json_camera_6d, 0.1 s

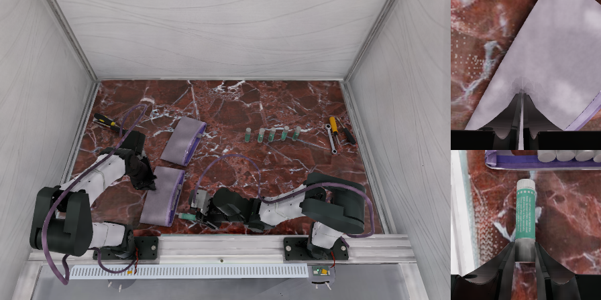R -88 225 921, -84 13 52, 18 -84 51, 18. L -256 125 970, 11 30 95, 91 -40 3, 0. Camera 941, 1 -50 -86
{"right": {"position": [-0.088, 0.225, 0.921], "rotation": [-0.507, -0.521, -0.687, 0.178, -0.843, 0.508], "gripper": 0.018}, "left": {"position": [-0.256, 0.125, 0.970], "rotation": [-0.390, -0.865, 0.316, 0.915, -0.403, 0.025], "gripper": 0.000}}

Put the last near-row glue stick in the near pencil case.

{"right": {"position": [-0.095, 0.223, 0.914], "rotation": [-0.470, -0.504, -0.725, 0.159, -0.856, 0.492], "gripper": 0.003}, "left": {"position": [-0.259, 0.142, 0.976], "rotation": [-0.391, -0.853, 0.347, 0.915, -0.400, 0.049], "gripper": 0.000}}
